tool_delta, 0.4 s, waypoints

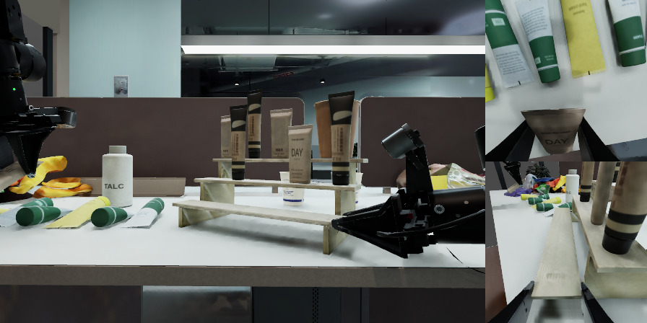R 136 77 353, -82 17 55, 56 1 83, 49. L -359 17 448, 5 97 24, 97 1 -22, 39. Camera 116, 0 0 100, 100 0 0

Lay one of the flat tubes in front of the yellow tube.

R500500500500500500493 L459446515500471490493
